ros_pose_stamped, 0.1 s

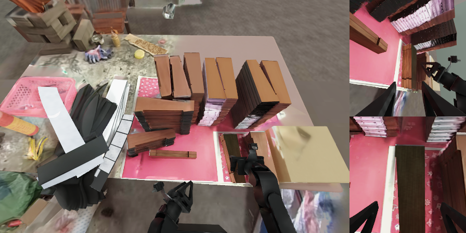R 729 -163 134, 58 3 -81, 3 -100 -1, 91. L 609 92 194, 76 -52 -39, 8 -52 85, 37. Base. Camera 611 138 806, 43 2 -90, 3 -100 -1
right_pose: {position: {x: 0.7290, y: -0.1628, z: 0.1345}, orientation: {x: -0.952, y: -0.014, z: -0.305, w: 0.010}}
right_gripper: {position: 0.0906}
left_pose: {position: {x: 0.6086, y: 0.0916, z: 0.1942}, orientation: {x: 0.800, y: 0.237, z: 0.347, w: 0.428}}
left_gripper: {position: 0.0373}
base: {forward: 0.0000, left: 0.0000, turn_left: 0.000}

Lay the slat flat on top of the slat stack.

finished: true
